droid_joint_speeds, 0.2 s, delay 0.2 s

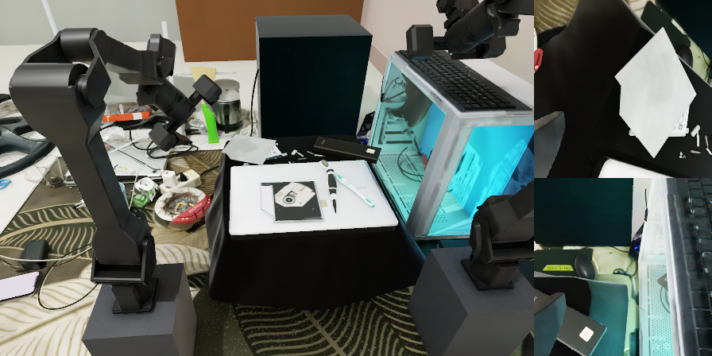R joints 1 70 74 -43 -1 0, 356 -302 279, 77 2 -63, 2 -100 -1, 86. L joints -6 87 60 -27 18 -45, 379 217 120, 51 -37 -77, 38 -71 59, 86. Camera -363 105 518, 80 -5 -60, -7 -100 -1

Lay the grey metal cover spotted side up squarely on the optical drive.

[0.00, 0.00, 0.00, 0.00, 0.00, 0.00, 0.00, -0.05, 0.09, -0.08, 0.08, 0.09, -0.26, 0.00]
